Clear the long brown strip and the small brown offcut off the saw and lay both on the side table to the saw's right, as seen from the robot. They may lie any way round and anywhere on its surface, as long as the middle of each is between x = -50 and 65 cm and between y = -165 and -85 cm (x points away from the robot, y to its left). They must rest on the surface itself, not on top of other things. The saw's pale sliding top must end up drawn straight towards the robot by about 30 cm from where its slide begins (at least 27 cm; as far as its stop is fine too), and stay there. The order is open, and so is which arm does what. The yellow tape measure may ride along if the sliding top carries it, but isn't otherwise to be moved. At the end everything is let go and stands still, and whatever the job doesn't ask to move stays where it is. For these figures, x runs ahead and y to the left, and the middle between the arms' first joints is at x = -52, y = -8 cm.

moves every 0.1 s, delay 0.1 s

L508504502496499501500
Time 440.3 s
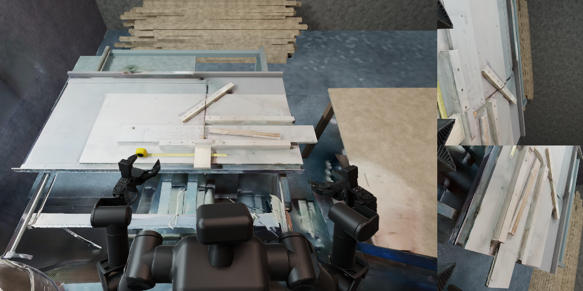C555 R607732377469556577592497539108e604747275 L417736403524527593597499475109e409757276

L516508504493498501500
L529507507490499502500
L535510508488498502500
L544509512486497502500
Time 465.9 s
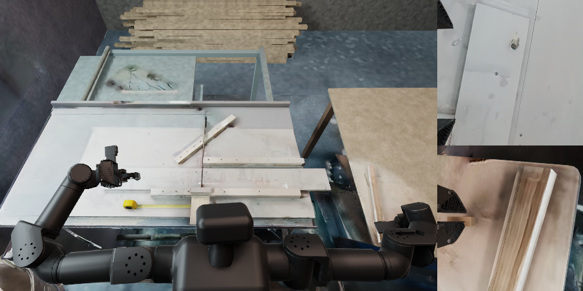C555 R718791332545589504491500600012e631692287 L388757379493594534598500520108e368690285

R499503500
R499503500
R499502500
R498502500
R499502500
R499502500
R499502500
R499502500
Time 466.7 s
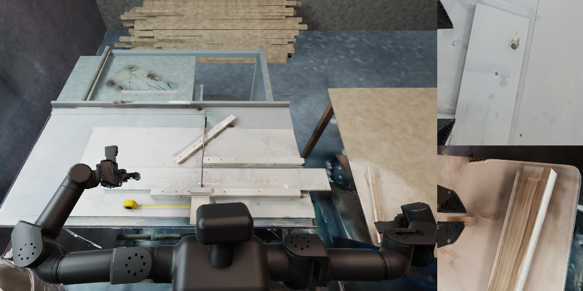C555 R718791332545589504491500600012e631692287 L388757379493594534598500520108e368690285

R499502500
R499502500
R499502500500500500524
R498502500500500500524
R498502500500500500521
R500499500500500500509
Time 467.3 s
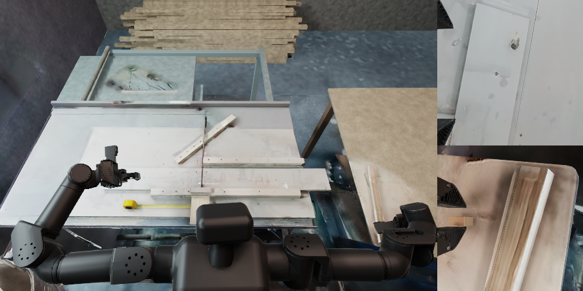C555 R717792333545589504491500600033e631692287 L388757379493594534598500520108e368690285

R501499499
R501499500
hold
hold
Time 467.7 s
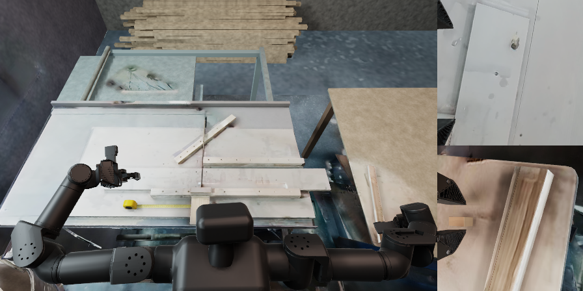C555 R717792332545589504491501600035e631692286 L388757379493594534598500520108e368690285

R500491501
R500482501
R498472501
R495467501
R492464502
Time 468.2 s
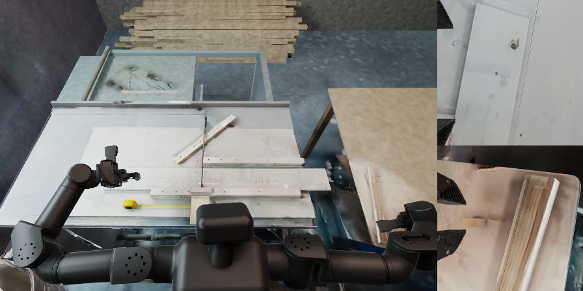C555 R717783332545589503491502600035e631688281 L388757379493594534598500520108e368690285

R490463503
R491469503
R493476503
R495488502
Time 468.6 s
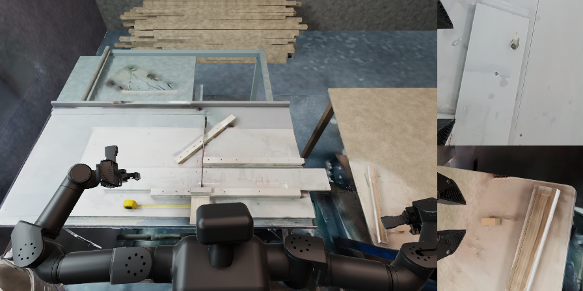C555 R713771332545589503491501600035e630683275 L388757379493594534598500520108e368690285

R498496502
hold
hold
hold
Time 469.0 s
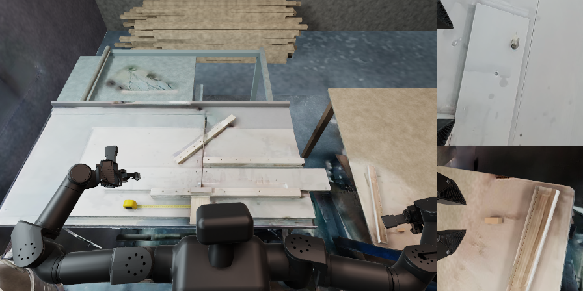C555 R713769332545589504491501600035e630682274 L388757379493594534598500520108e368690285

hold
hold
hold
hold
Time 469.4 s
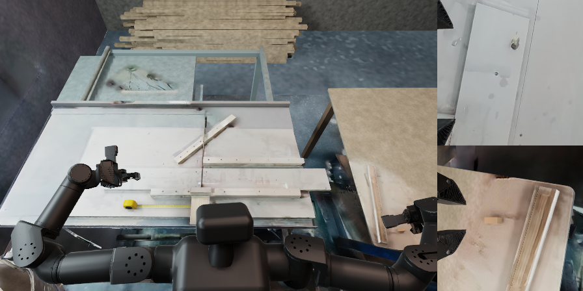C555 R713770332545589504491501600035e630682274 L388757379493594534598500520108e368690285

hold
hold
hold
hold
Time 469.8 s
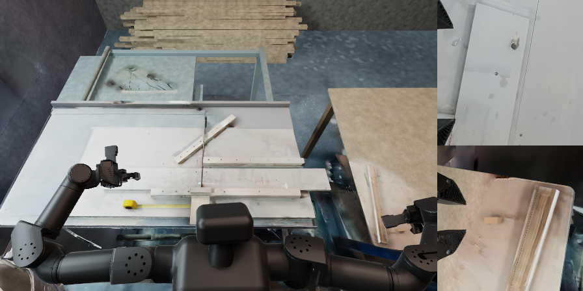C555 R713770332545589504491501600035e630682274 L388757379493594534598500520108e368690285

hold
hold
